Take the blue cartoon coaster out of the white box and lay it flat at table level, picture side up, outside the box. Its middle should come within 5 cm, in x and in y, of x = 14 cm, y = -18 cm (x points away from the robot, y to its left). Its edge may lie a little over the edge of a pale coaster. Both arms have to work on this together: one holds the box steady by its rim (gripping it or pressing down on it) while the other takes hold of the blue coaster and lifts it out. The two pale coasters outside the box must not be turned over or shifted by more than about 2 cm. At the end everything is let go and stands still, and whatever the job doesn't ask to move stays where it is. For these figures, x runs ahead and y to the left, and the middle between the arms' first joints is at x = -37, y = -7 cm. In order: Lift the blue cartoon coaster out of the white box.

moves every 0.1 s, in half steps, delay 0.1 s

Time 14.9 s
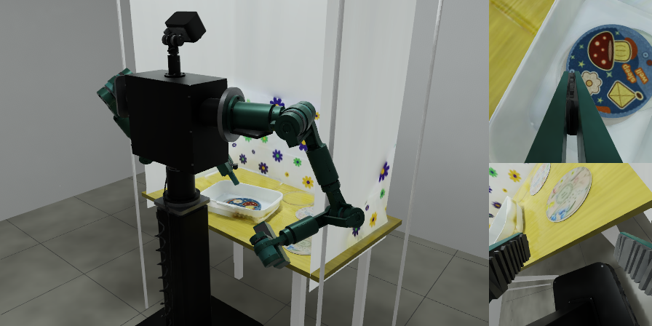C522 R536719587529558576546561436080e578668556 L491717733549587497494500400000e387663722

hold
R501498492498496501500e507498497
R505494468494486505500e534484485
R514486437486474508500e567466469
R520472410482466512500e593446459
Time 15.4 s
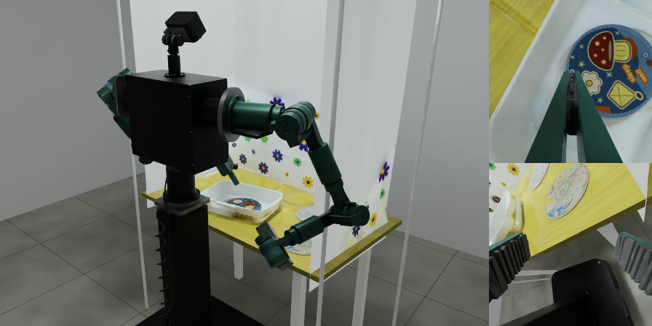C522 R537718582521562576549560437080e583665553 L491717733549587497494500400000e387663722

R522454390478464515500e603428453
R523436382474468516500e604412450
R522422390473474517500e596404454
R519420408476482514500e578406460
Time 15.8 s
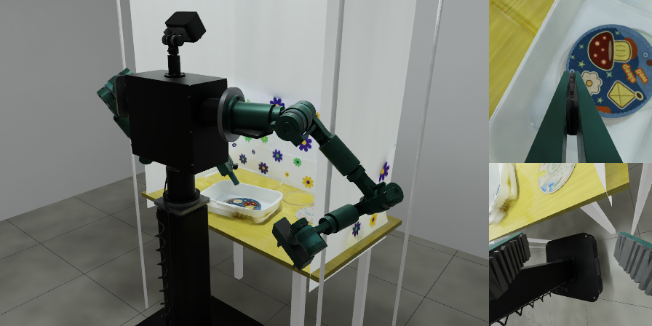C522 R541707559495575566557556441080e603650544 L491717733549587497494500400000e387663722

R510430433483488511500e555422466
R506456462489494506500e532450479
R502484486e512482493
R500496497
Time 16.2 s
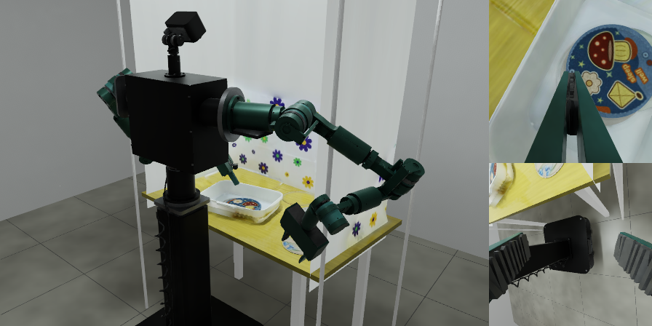C522 R543695547485581556558553438080e614635538 L491717733549587497494500400000e387663722

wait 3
R502500499e503496503
R508502501502496499500e509486505
R517502502499492496500e518472509
R527502501498490494500e526456513
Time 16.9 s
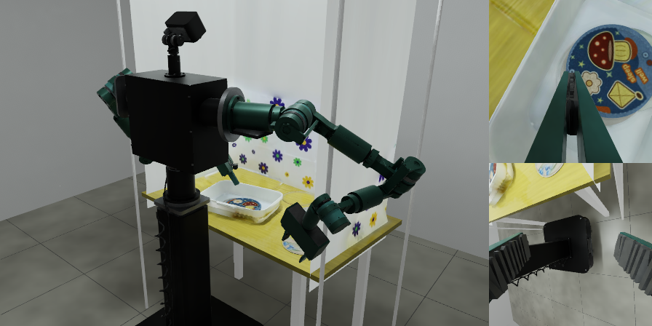C522 R544695547484581556560553440080e617631539 L491717733549587497494500400000e387663722

R538500503498490491500e530442512
R547500501498488488500e533430509
R553500499497488487500e534416504
R559496496494490487500e533402499
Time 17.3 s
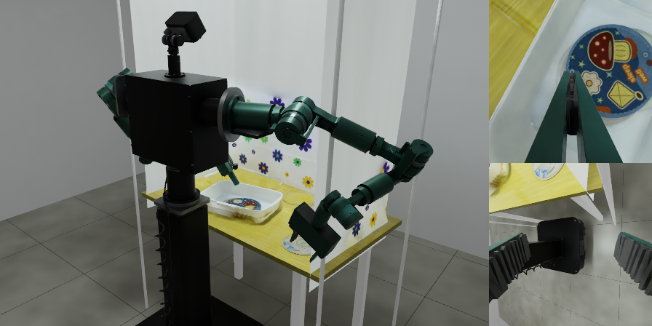C522 R553695547486584553569547445080e623617540 L491717733549587497494500400000e387663722

R565494491493492485500e528392490
R567492490492494483500e520388477
R565488481490498485500e510384461
R559488478492502486500e499388444
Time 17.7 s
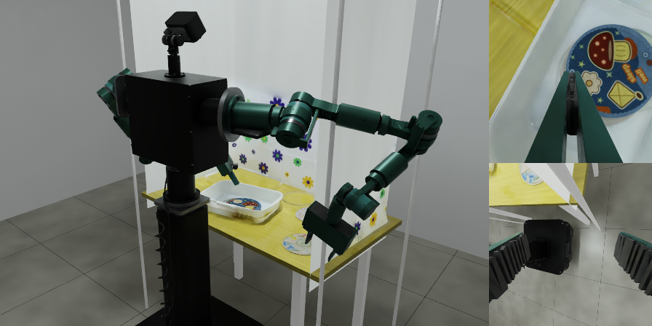C522 R566693544492588547577535446080e627595535 L491717733549587497494500400000e387663722

R551488480493506488500e486394429
R537490476494510492500e474404413
R527494470493512495500e461416403
R504500473497516500500e447434386
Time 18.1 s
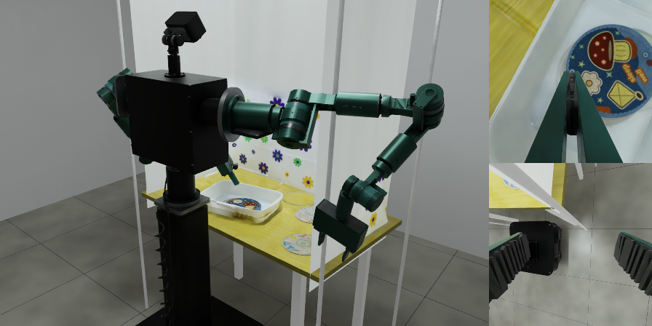C522 R573691539500591542575528440080e622576519 L491717733549587497494500400000e387663722

R490504488503520503500e438458381
R470512501505520509500e432482383
R454516514507520515500e427504387
R439518529509518518500e422524393
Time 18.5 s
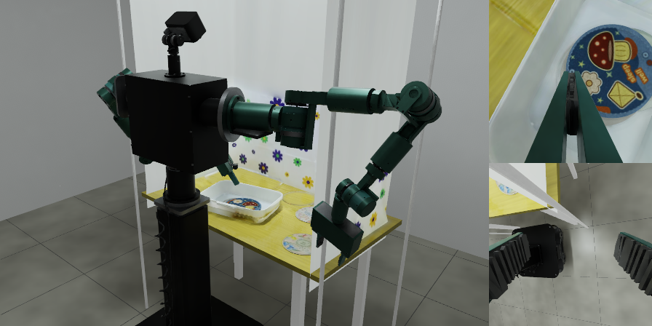C522 R568694538499590543564534431080e609571495 L491717733549587497494500400000e387663722

R426520542513514520500e422546403
R419518555517514525500e424562415
R416514568517510525500e427572428
R415508576519506523500e432580444
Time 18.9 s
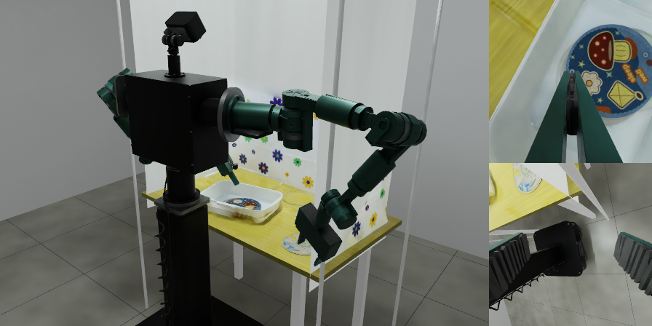C522 R550697548489584553551551430080e593581477 L491717733549587497494500400000e387663722

R416500580522504524500e438582458
R423494580520502522500e445580470
R429490575519500521500e454574481
R440486566518500516500e460566489
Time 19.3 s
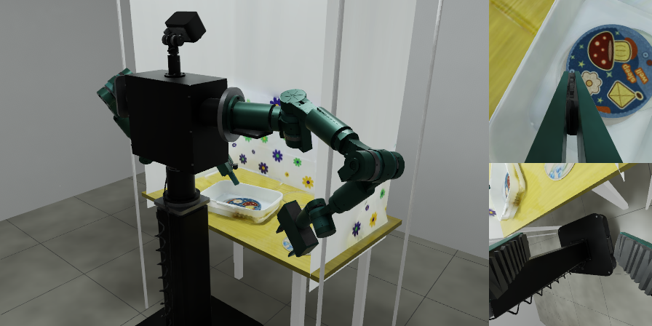C522 R534696565477572565539568438080e581597469 L491717733549587497494500400000e387663722

R454486555516498513500e469554494
R464488539510498510500e480538498
R480492523507498505500e489522499
R493498508e494508499
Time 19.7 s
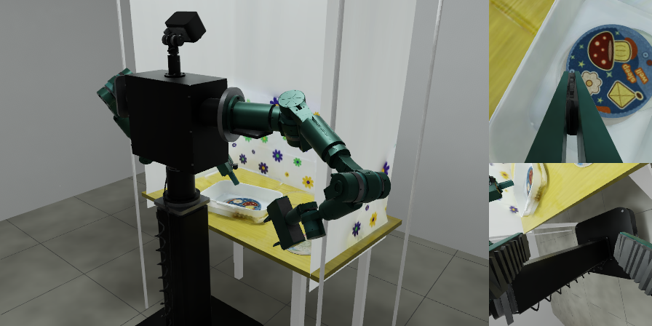C522 R526694573470565570534576445080e576605468 L491717733549587497494500400000e387663722

hold
hold
hold
hold
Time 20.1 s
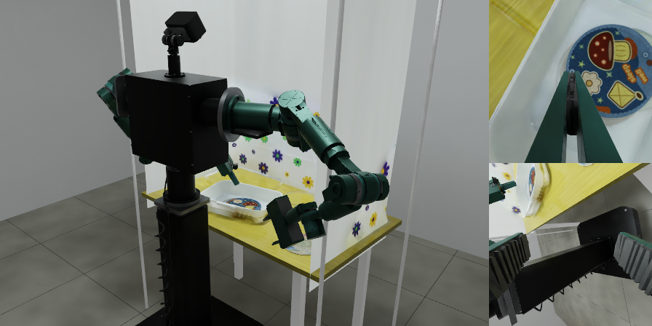C522 R526693574470564571534576445080e575607468 L491717733549587497494500400000e387663722

R503502507500502500500e493508498
R515506532506510498500e475530497
R529510564512522498500e451560496
R540514594517530499500e428588504
R546514615518536501500e409612517
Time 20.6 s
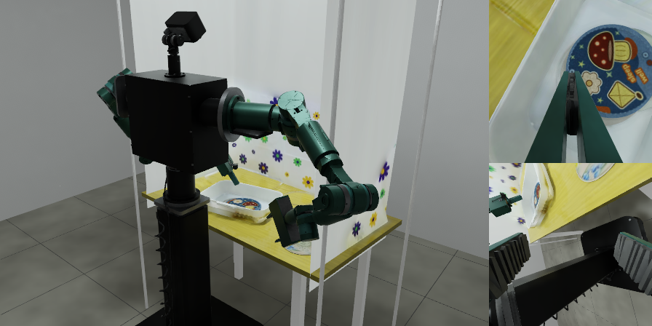C522 R531696586481559579528580447080e565619470 L491717733549587497494500400000e387663722

R545512633521542504500e395628538
R534508645522542511500e389636563
R520500659521538514500e386638591
R500488666520532522500e388628616
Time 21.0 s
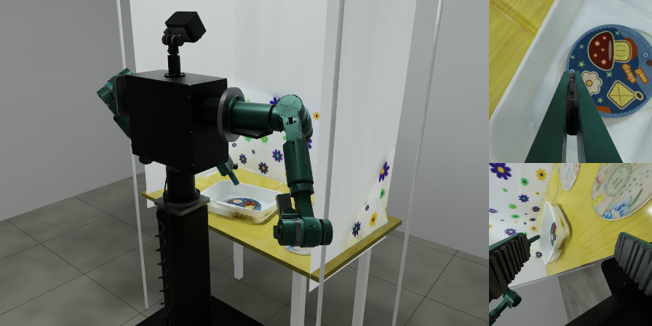C522 R539698616504546589509588454080e544645482 L491717733549587497494500400000e387663722

R476476671518524526500e394610634
R455462670518516529500e403588645
R435446662518508526500e410564644
R427434646517502525500e424542633
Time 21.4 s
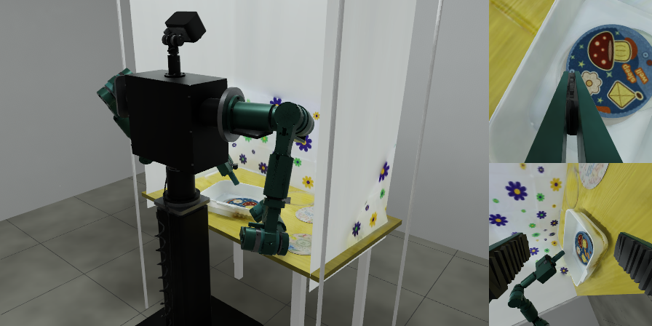C522 R531691651508535593487593466080e524664508 L491717733549587497494500400000e387663722

R428432622515496522500e441524612
R441442589511496517500e458512585
R463464550506498511500e475504548
R485482520e489500519
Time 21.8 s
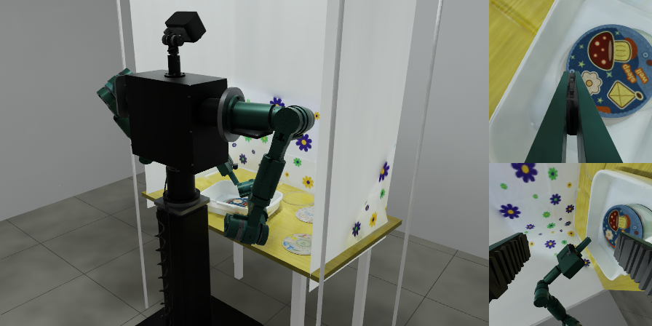C522 R519679671502528596477593473080e513669527 L491717733549587497494500400000e387663722

R498496504
hold
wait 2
R496510508499498498500e505504509
R490536526491494495500e515512534
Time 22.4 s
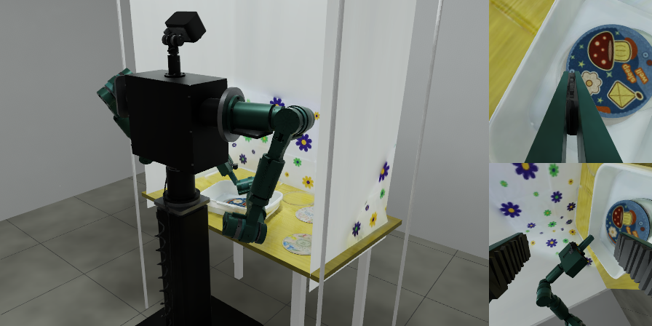C522 R518680672501529596476593472080e514670532 L491717733549587497494500400000e387663722

R482564548480488491500e522518569
R474584567472480487500e531518599
R470592578466474484500e537514622
R469588576464470480500e542504635
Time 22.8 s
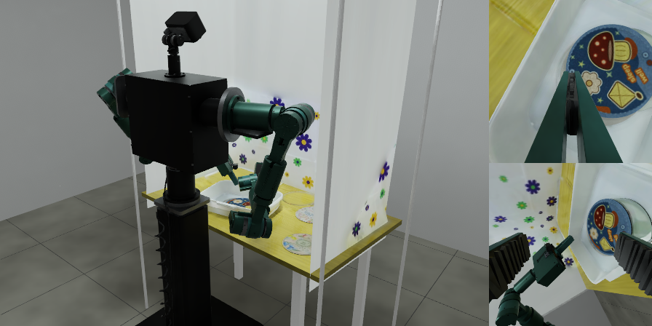C522 R513699684492549587492587451080e519672549 L491717733549587497494500400000e387663722

R471576569462466479500e543490640
R477562557462462479500e541478637
R483540542466462484500e536468625
R490522529472468487500e532464603
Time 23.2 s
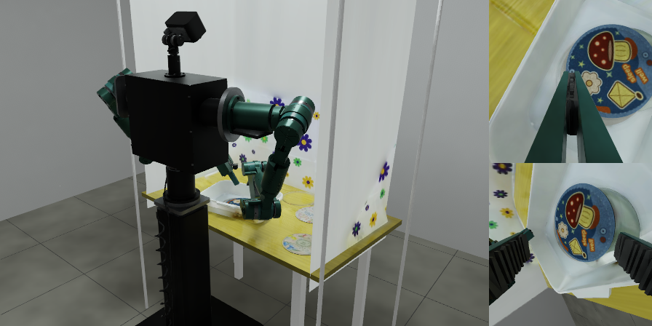C522 R507714696480573565521568430080e527669575 L491717733549587497494500400000e387663722

R494508518478476489500e524468578
R496500508488486494500e512480544
R499498506496494498500e505492516
hold
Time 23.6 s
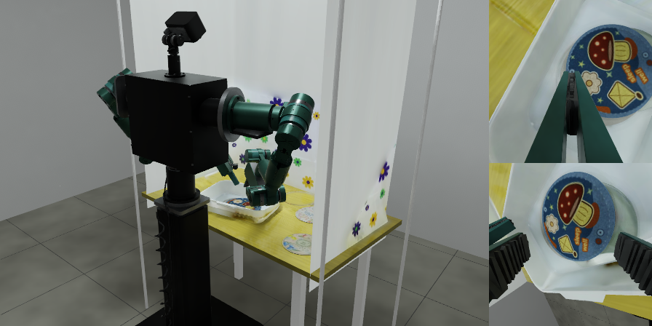C522 R506715698476580555533560427080e531664587 L491717733549587497494500400000e387663722

hold
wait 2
R500508500 L500512500
R498516501499500498500 L500522497500500503500
R500518503496500498500 L502524496
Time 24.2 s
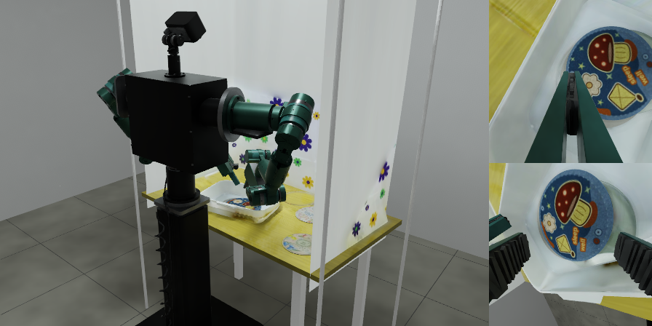C522 R506717698477581554533559426080e532664588 L491719733549587497494500400000e387663722

R498516501e534494514 L502520499500500503500
R498512501499500498500e541496513 L500518497
R501514502497500497500 L500516497501500502500
R501512502 L502516499
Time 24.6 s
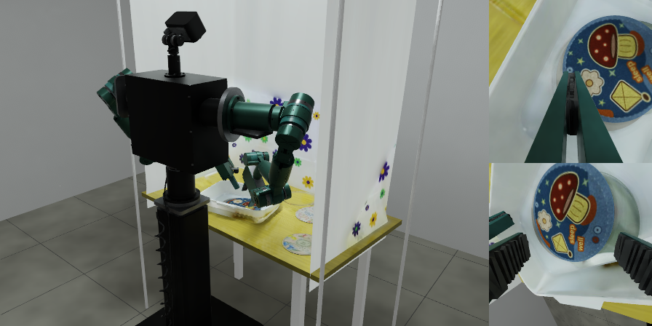C522 R505720698477582552534557425080e536663590 L492723732547588497493500400000e388664720

R498510501497500500500e522494511 L502514499500500503500
R500510500e530492515 L500512497
R501508502 L500512497
R501508502499500498500 L500510500
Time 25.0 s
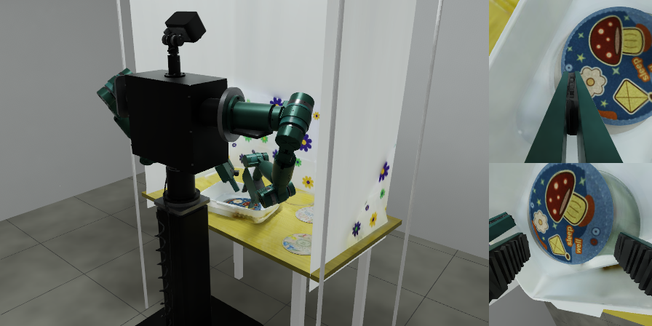C522 R505722698477583551534556424080e539662592 L492726732546589497494500400000e389664720

R498506501 L500508500
R498506501e522492511 L502508499501500502500
R500506500499500498500e528490513 L502508499
R503506500 L500506497
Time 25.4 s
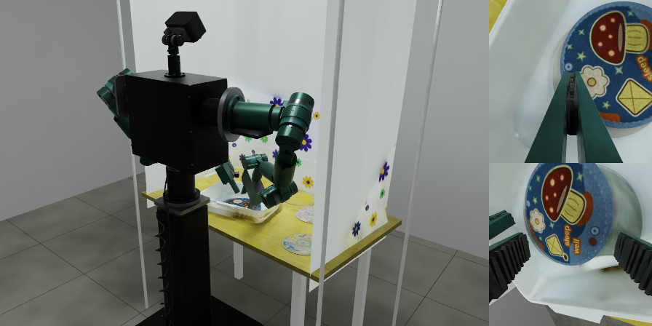C522 R504724698478583550534555424080e541661593 L492728732545589497493500400000e389664719

R501504502 L500506500
R501504502 L500506500500500503500
R500504500497500500500e516492510 L499506498
R500504500e520490512 L502504499
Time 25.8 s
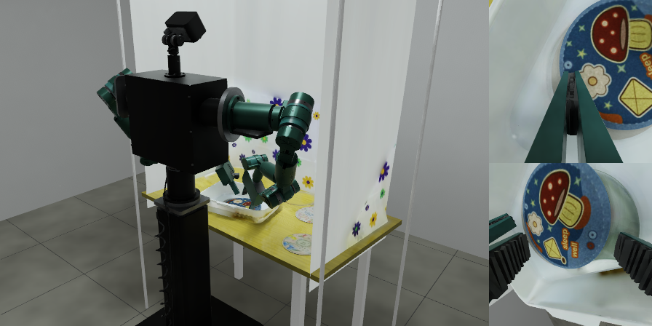C522 R504725698478584549534554423080e543660594 L491729732544590497494500400000e390664719

L502504499
R501504502 L502504499
R500504500 L500504500
R500504500 L500504500
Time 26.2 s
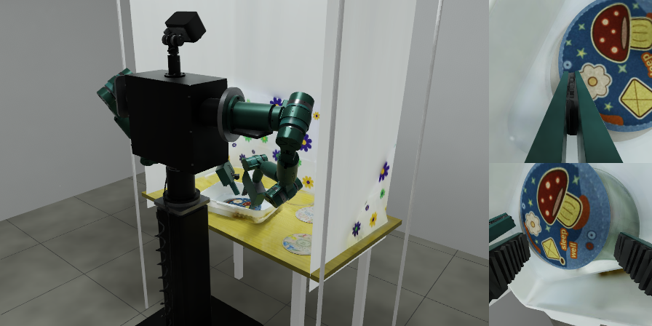C522 R504725699479585549535553423080e545659596 L492730732544590497494500400000e390664719

Re516492510 L500506500
R498504501e520490512 L502506499
R502506499 L500504497
R502502499499500498500 L500504500
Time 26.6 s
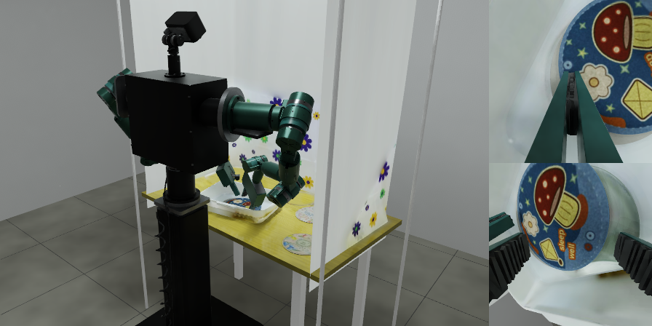C522 R504727699479585549535553423080e547658597 L492731732544590497494500400000e391664718

R500502500 L500504500
hold
Re508494507
Re509494505
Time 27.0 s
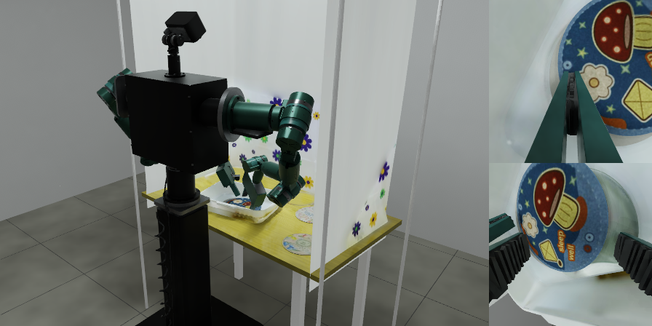C522 R504727698479585548535553422080e547658597 L492731732544590497494500400000e391664718

hold
hold
hold
hold
L498504501
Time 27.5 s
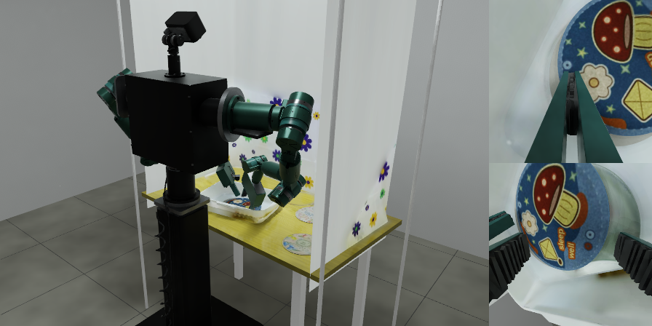C522 R504727698479585548535553423080e548657598 L492731732544590497494500400000e391664718

L498506504
L498504501
L500504503
L500506503
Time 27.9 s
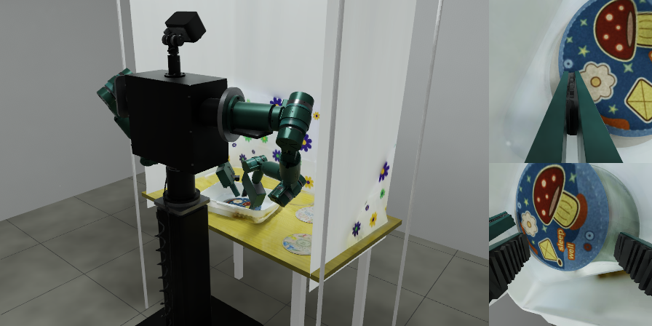C522 R504727698479585548535553422080e548657598 L492733732544590497494500400000e390665718

L498506501
L498506501
L500508500
L500508500
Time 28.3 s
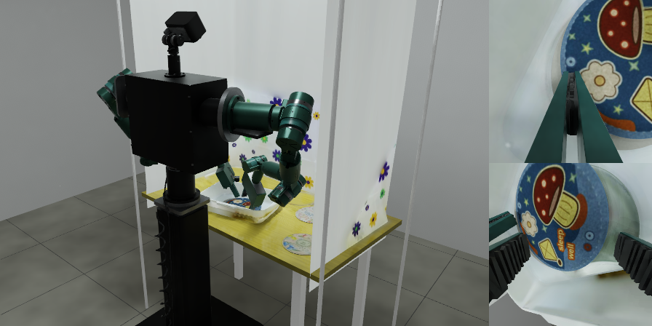C522 R504727698479585548535553422080e548657598 L492734733544590498494500400000e390665718

L500506500
L500506500
L500508500
L500508500
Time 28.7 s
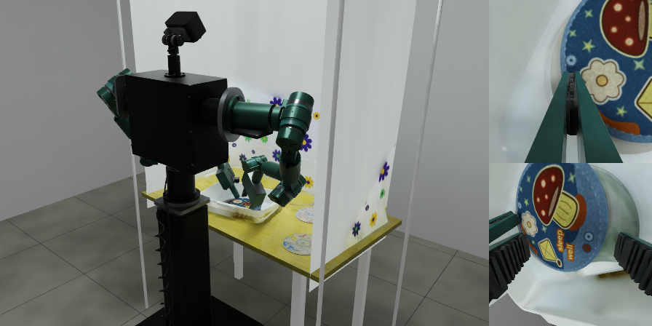C522 R504727698479585548535553422080e548657598 L492735733544590498494500400000e390665718

L500506500
L500500500
L500500500
hold
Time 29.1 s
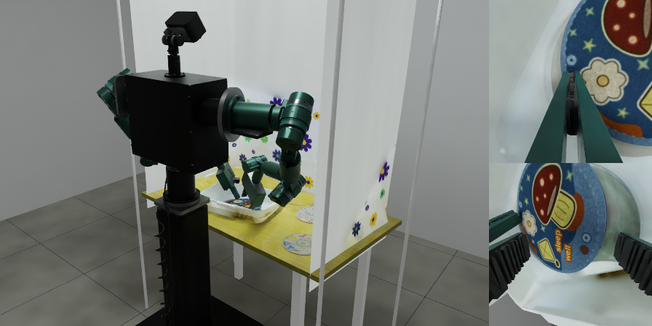C522 R504727698479585548535553422080e548657598 L492736733545589498494501400000e391665718

L500500500
L497498500
L497496500
hold
L497502500
L498504501
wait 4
R501502502
R503502503
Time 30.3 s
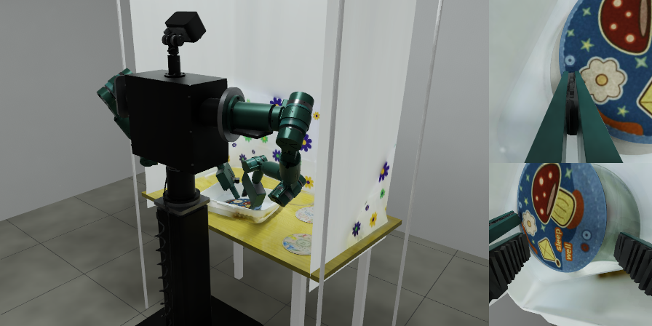C522 R504727699479585548535553423080e548657598 L492736733544590498493501400000e390665717

R504500502
R504502502497500500500
R503502503e511488514
R504502505e514488512
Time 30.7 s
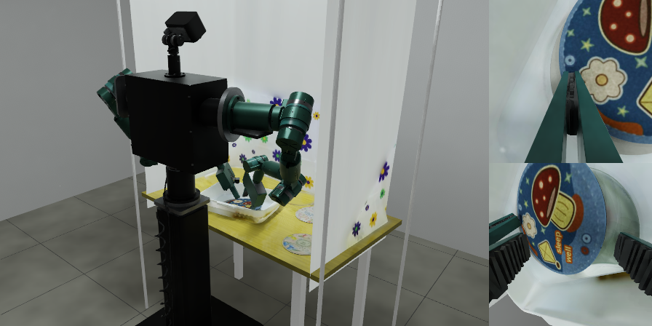C522 R505728699479586547535551422080e549656599 L492736733544590498493501400000e390665717

R507504502
R505502503
R504502502
R501502502499500498500
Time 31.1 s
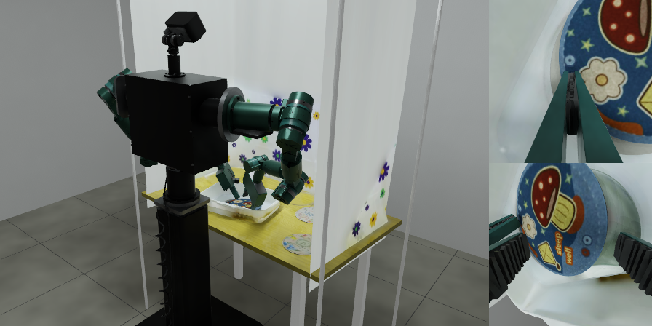C522 R505727700479586547535552422080e550655601 L492736733544590498493501400000e390665717

R501504502496500498500e503486516
R500504503e505486516
R501504502497500497500
R501506502
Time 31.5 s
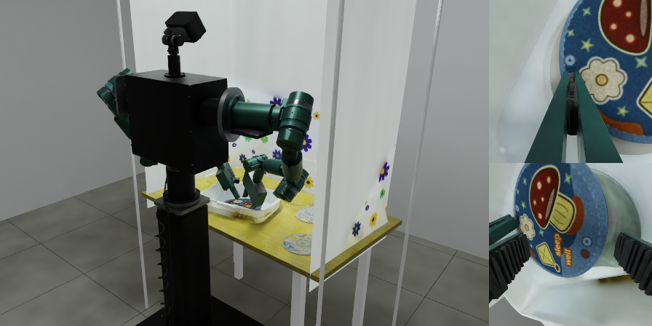C522 R506728700481587546536550421080e550653602 L492736733544590498493501400000e390665717

R501506502
R498504501497500500500
R498504501e503488513
hold
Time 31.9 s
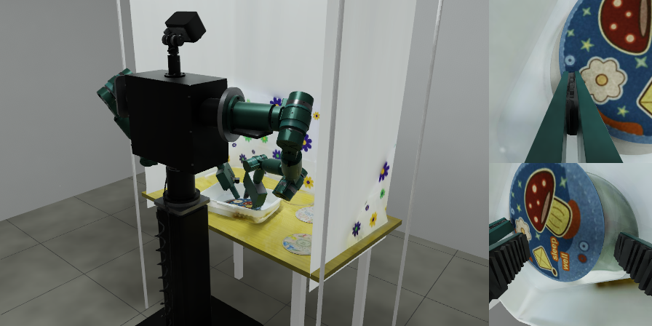C522 R505729700481588544536548420080e549652603 L492736733544590498493501400000e390665717

R501504502
R501504502
hold
R501504502
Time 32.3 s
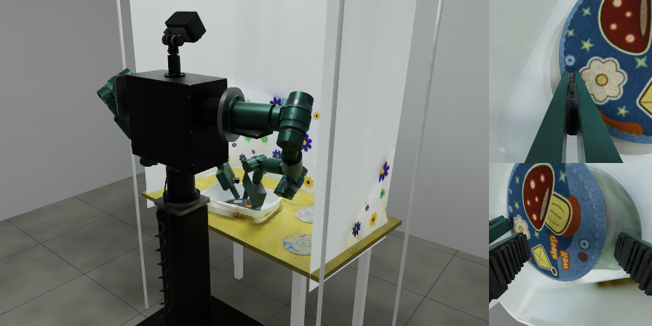C522 R505730700481588544536548420080e550651605 L492736733544590498493501400000e390665717

R500506500
Re509492505
R500502500e511492507
R503504500
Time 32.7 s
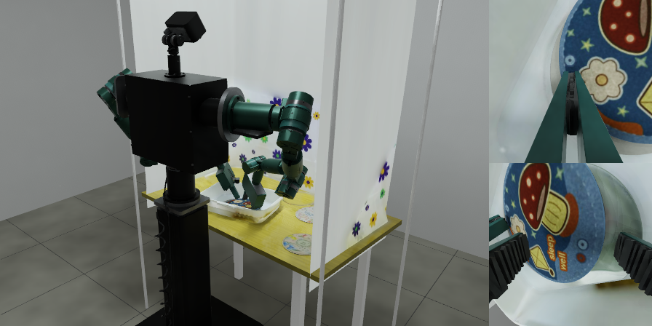C522 R505731700481588543536548420080e550651605 L492736733544590498493501400000e390665717

R501504502
R501504502
R500504500
hold
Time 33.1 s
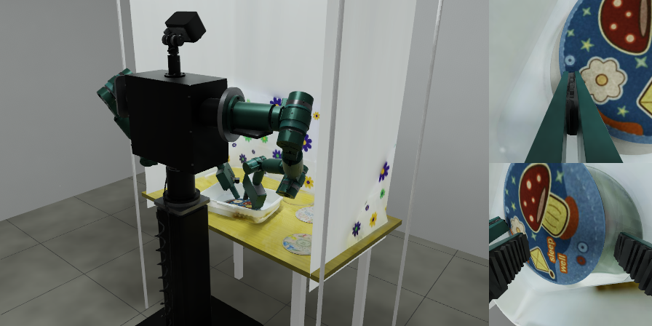C522 R506732700481588544536548420080e551650605 L492736733544590498493501400000e390665717

R500504500
R501504502e508492507
R501502502e509490508
R500500500
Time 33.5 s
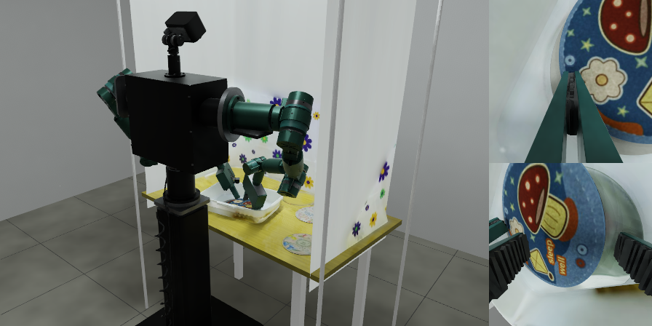C522 R506732700481588544536548420080e551650606 L492736733544590498493501400000e390665717

R500500500
hold
hold
R498498504
R496496508
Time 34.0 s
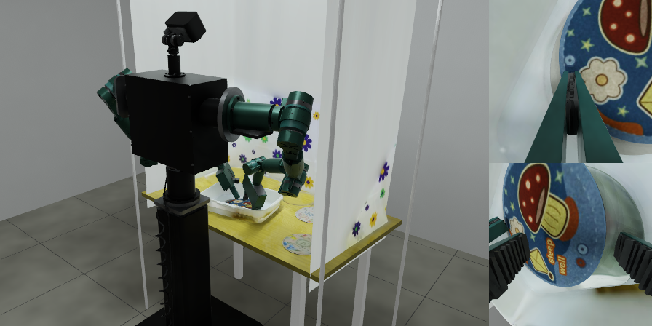C522 R506732700481588544536548420080e551649607 L492736733544590498493501400000e390665717

R494496512
R493496513
R495490507503498503500
R500482503505498503500
